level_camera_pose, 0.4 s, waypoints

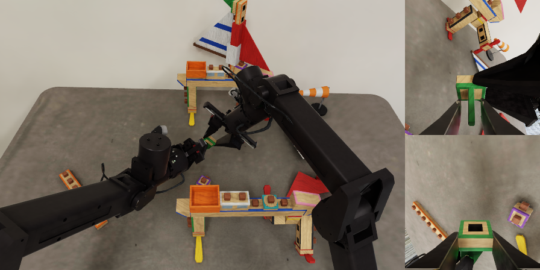R 30 546 446, -60 79 10, 75 60 -27, 31. L 7 548 421, 61 36 70, 59 -80 -11, 19. Camera 716, 1 76 65, 100 -1 0
R508636362440579510575560473031 L502637355561536570559420489019

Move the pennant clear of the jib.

R508636362440580509576560473000 L502638356562536570559420489000
